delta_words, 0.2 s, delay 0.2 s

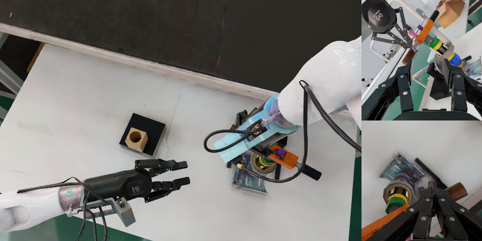R 151 696 200, -12 99 6, -50 -11 86, 0. L 9 705 127, 98 -2 21, 15 77 -63, 45. Camera 931, 0 94 35, 100 0 0

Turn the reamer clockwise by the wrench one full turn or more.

R right 32 up 2 away 45 tipaway 6 cw 4 L right 0 tipaway 0 open 1
